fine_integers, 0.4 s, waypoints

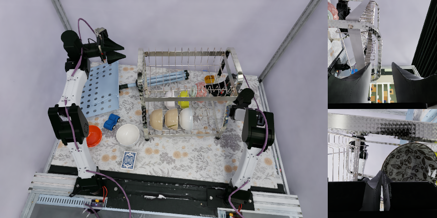R 492 -181 198, 50 86 14, 15 8 -99, 3. L 462 213 414, 28 -96 3, 4 4 100, 37. Camera -123 6 954, 52 2 -85, 8 -100 2
49226,-18099,19847,-14162,3149,-5034,326,46160,21315,41446,15234,2571,1799,3732

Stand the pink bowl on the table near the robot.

49128,-18156,20369,-14128,3056,-5153,0,45376,20203,41694,15346,2005,1827,3774
